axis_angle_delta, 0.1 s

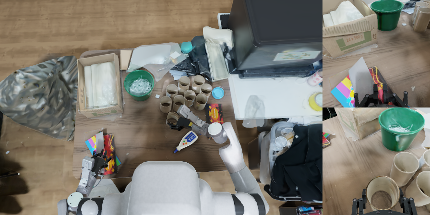R 389 -50 104, 44 69 -57, 84 -54 0, 59. L 235 295 84, 86 -27 -44, -30 -95 -1, 10. Camera 54 9 1201, 34 0 -94, -3 -100 -1

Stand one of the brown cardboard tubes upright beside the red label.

right position: -0.4 1.7 0.0; rotation: -0.01 -0.02 1.00 5.6; gripper: 4.9
left position: 1.0 -3.6 -0.8; rotation: -0.86 -0.01 -0.51 1.1; gripper: 0.0
